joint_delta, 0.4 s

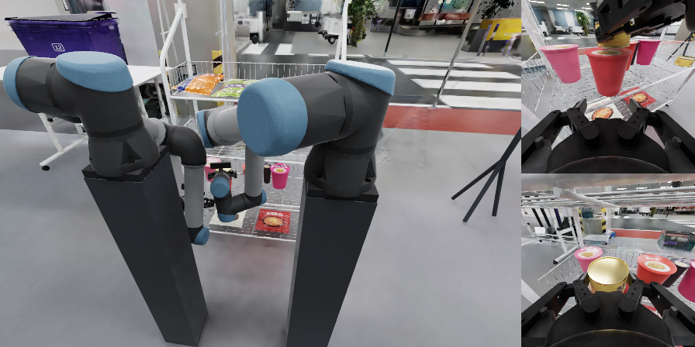R joints -145 24 58 -240 -110 8, 538 191 -384, 91 22 -36, 24 -97 0, 71. L joints -187 41 66 -262 -109 9, 459 251 -489, 81 -42 -41, -47 -88 -1, 85. Camera -466 -144 323, 82 12 -57, 14 -99 0

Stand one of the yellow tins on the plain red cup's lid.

R506506487507495503460 L500500500500500500501
